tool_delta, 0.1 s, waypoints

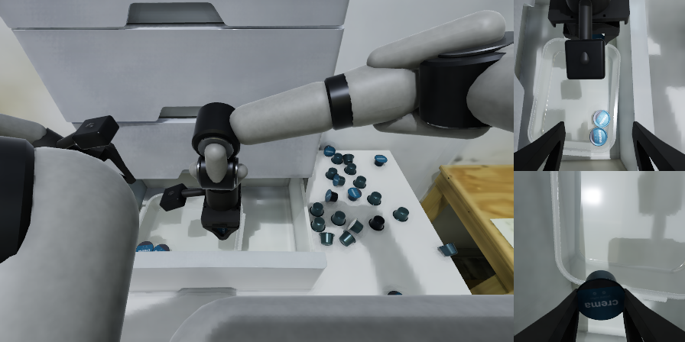R -69 461 282, -6 100 -7, 0 7 100, 34. L -227 333 274, 62 78 0, 1 -1 -100, 56. Base. Camera 589, 0 72 70, 100 0 0

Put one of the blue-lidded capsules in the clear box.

R502499510499501500498 L501499500501500499499 B500500499
